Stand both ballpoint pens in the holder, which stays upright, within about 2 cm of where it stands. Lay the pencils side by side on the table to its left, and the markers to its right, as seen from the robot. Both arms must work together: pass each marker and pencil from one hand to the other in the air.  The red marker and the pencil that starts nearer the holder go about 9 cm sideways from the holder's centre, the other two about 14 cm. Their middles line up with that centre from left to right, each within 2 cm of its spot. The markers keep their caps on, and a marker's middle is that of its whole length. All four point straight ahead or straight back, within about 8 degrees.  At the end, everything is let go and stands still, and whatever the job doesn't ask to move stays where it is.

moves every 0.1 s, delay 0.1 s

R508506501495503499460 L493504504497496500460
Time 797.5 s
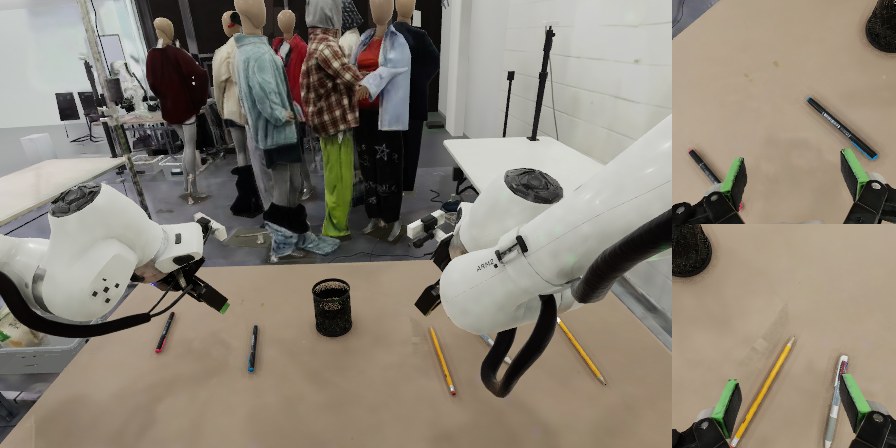C526 R544620410484585550582483555080e585510285 L432618417521585548581512443081e380510295

R516512503490506499460 L486507508494492500460
R524516507485509498460 L479510514491488501460
R525517508484510497460 L478511515490487500460
R525518507483510497468 L477512516490486500470
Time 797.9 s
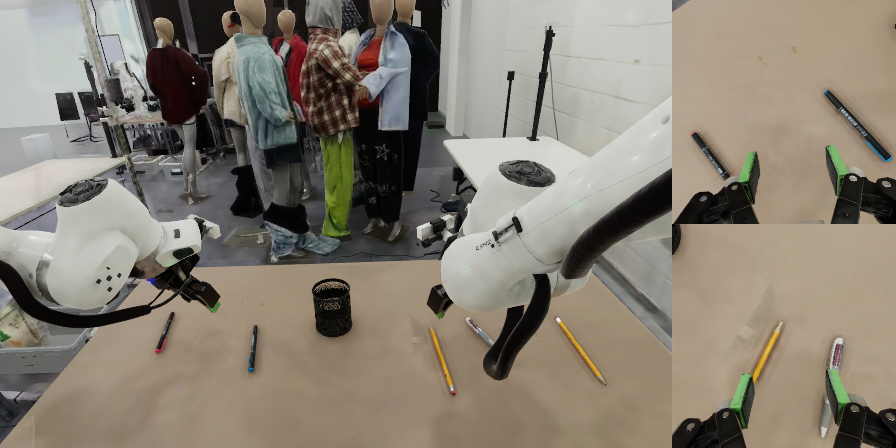C526 R552625411490592537587490549056e584510290 L425621420515590542588507453055e382510298

R526518507484510497476 L476512516490486500479
R526518507483510497485 L477512515489487501488
R526518507483510497494 L477511515489487501500
R522515507485509498500 L476511516490486500500
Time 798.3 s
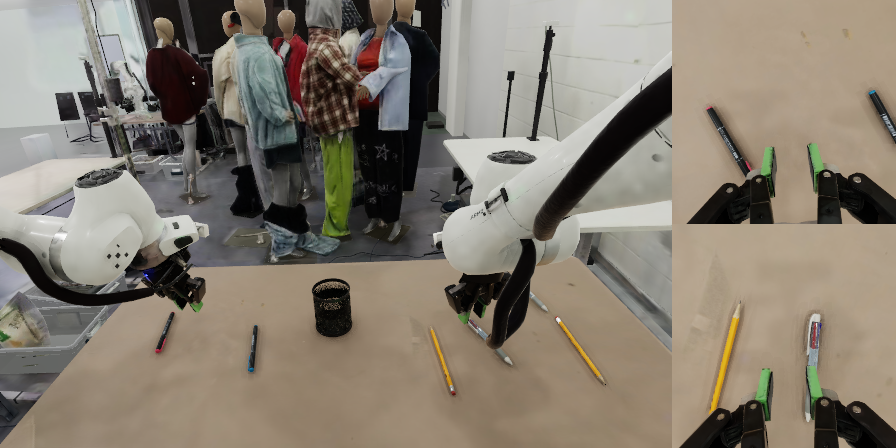C526 R563633412497599514593497536028e583511301 L415627426507595530596501472029e384511307

R520513505488507498500 L476512516490486500500
R511507502493504499500 L476512516490486501500
R503501501 L479510515490487500500
R498498500 L487505510494492500500
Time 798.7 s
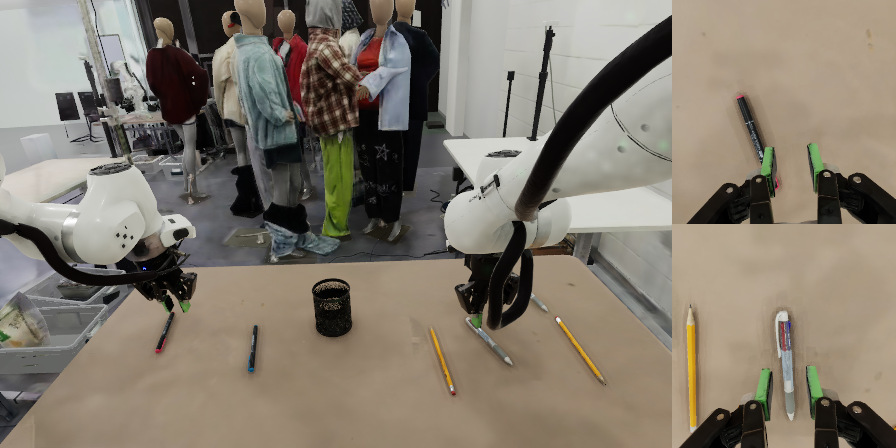C526 R569638414500600500596500529028e583513311 L404633432502599515600499495029e385513318

L489505508495494500500
L490505506495493500500
L487506508494493500500
L490505509495495500500
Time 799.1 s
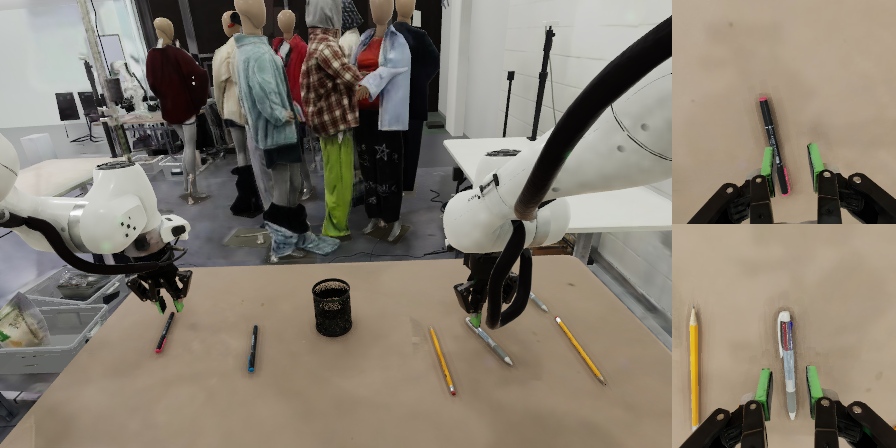C526 R569637414500600500596500529028e583513311 L398635435500600507600499505029e385515325

L497502504497497500500
L497501503498497500500
L495502502498497500500
L494503504497497500500
